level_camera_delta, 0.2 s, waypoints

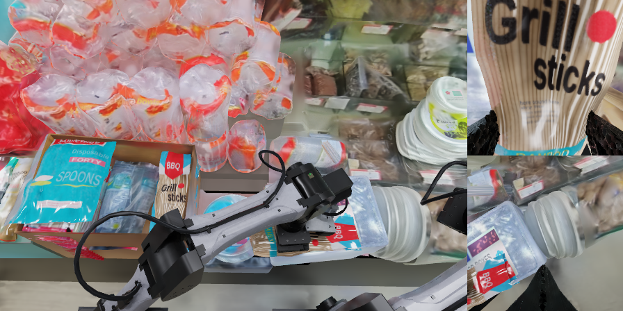R 418 574 202, 11 87 48, 90 12 -42, 0. L 129 738 202, -1 100 -3, 8 -3 -100, 71. Camera 1587, 1 88 48, 100 -1 0

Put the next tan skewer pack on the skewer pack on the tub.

R500500500 L500501499500499500523
